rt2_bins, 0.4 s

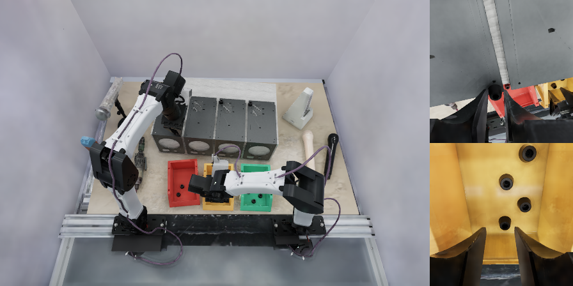R 109 8 40, 36 0 -93, -4 -100 -1, 37. L 321 159 199, 22 -15 -97, -26 -96 9, 17. Camera -143 22 970, 47 -1 -88, 0 -100 1

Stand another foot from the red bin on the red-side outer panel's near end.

0 127 126 124 128 128 128 143 129 127 128 128 129 128 223
